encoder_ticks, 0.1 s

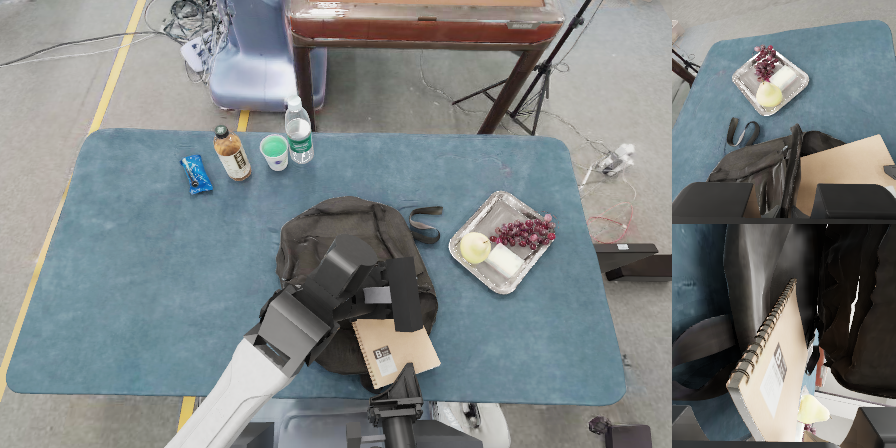R joints 70 60 3 15 60 -52, 206 -164 65, 94 5 -34, 34 1 94, 39. L joints -39 106 112 -51 23 41, 342 -86 265, 26 -72 -65, -96 -10 -27, 8. Camera 206 -7 878, 38 -1 -92, -2 -100 0
2846,2734,2084,2220,2728,1457,39,1600,3253,3325,1468,2309,2520,8

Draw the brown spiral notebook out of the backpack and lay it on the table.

2812,2769,2085,2282,2694,1411,38,1600,3253,3325,1468,2309,2520,3
